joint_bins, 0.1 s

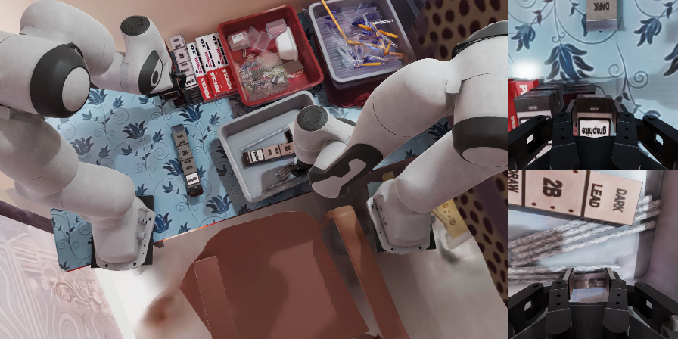R joints 35 -4 35 -172 12 162 -6, 104 -155 40, -6 -11 -99, 34 -94 8, 36. L joints -15 3 -6 -157 -7 161 108, 370 259 73, 0 -5 -100, -22 97 -5, 38. Camera -262 28 1201, 31 -1 -95, -6 -100 -1

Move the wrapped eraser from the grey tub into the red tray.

131 121 127 129 135 121 123 0 128 128 128 128 128 128 128 0
